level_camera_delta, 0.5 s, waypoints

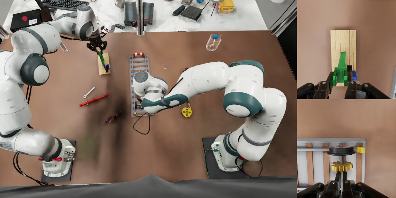R -20 1037 427, 1 100 0, 10 0 -100, 7. L -334 962 797, -1 100 -1, 98 1 18, 28. Camera 1117, 1 91 41, 100 -2 0

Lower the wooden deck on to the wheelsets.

R492513496500501500493 L500500500500501500472
